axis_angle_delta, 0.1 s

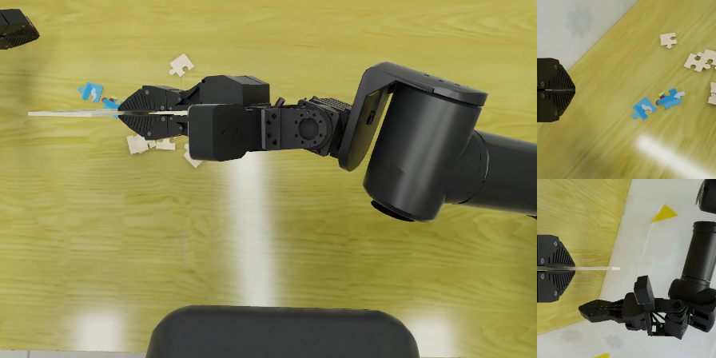R 339 167 238, 15 87 -46, 94 2 33, 3. L 504 372 109, 39 -30 -87, -48 74 -47, 0. Camera 152 -7 857, 17 2 -99, 1 -100 -2

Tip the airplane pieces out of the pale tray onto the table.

right position: 0.2 -2.2 -2.3; rotation: -0.40 -0.91 0.07 14.3; gripper: 0.0
left position: -0.2 -0.3 1.1; rotation: 0.00 -0.74 -0.68 1.2
